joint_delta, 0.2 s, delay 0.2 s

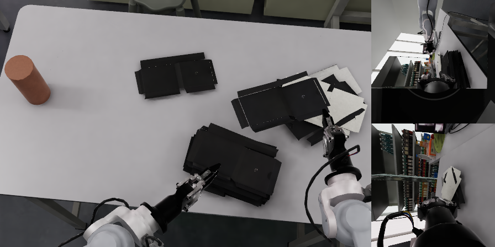R joints -68 38 22 103 135 6 10, 603 -336 126, 95 20 -24, -22 -12 -97, 0. L joints 59 -55 18 -126 64 18 18, 411 -87 149, 75 -64 -19, -19 6 -98, 35. Camera 141 -54 1117, 36 5 -93, 14 -99 0

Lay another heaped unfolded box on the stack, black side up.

R497521471571471562535499 L505552440502454479472501
